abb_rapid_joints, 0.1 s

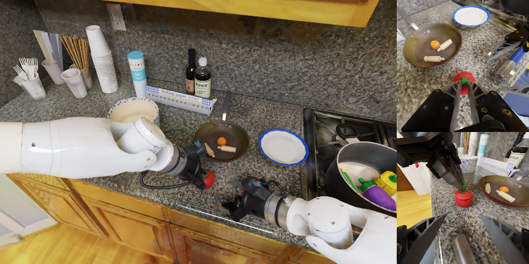R joints 26 -31 -48 -119 84 1 5, 445 -22 51, 43 73 -53, 86 -51 0, 69. L joints -40 -47 48 -112 -116 30 6, 478 55 64, 38 -42 -82, -74 -67 1, 9. Camera 87 -15 668, 68 15 -72, 21 -98 0
T_ROB_R: MoveAbsJ [25.5,-31.4,-48.3,-118.7,83.5,1.3,5.4], vmax, fine, tool0;
T_ROB_R: g_MoveTo 69.1;
T_ROB_L: MoveAbsJ [-40.0,-46.6,47.6,-112.0,-115.8,30.3,5.8], vmax, fine, tool0;
T_ROB_L: g_MoveTo 8.9;

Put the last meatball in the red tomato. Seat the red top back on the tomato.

T_ROB_R: g_MoveTo 69.8;
T_ROB_L: MoveAbsJ [-39.5,-46.7,47.8,-111.8,-115.4,29.8,5.9], vmax, fine, tool0;
T_ROB_L: g_MoveTo 0.0;
